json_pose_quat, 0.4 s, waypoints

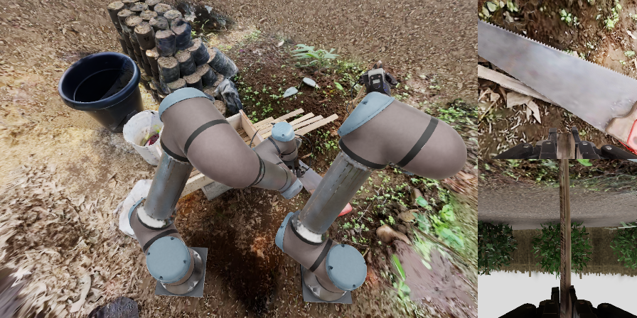R 682 -440 421, 98 -20 1, 20 98 2, 12. L 407 -173 58, -6 -29 -96, -48 -83 28, 18. Camera -131 47 1064, 52 2 -85, 4 -100 0
{"right": {"position": [0.682, -0.440, 0.421], "rotation": [0.707, 0.077, 0.700, -0.065], "gripper": 0.012}, "left": {"position": [0.407, -0.173, 0.058], "rotation": [0.148, 0.957, -0.249, 0.007], "gripper": 0.018}}

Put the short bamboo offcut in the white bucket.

{"right": {"position": [0.676, -0.439, 0.471], "rotation": [0.708, 0.077, 0.699, -0.066], "gripper": 0.000}, "left": {"position": [0.434, -0.154, 0.171], "rotation": [0.116, 0.948, -0.295, -0.010], "gripper": 0.000}}
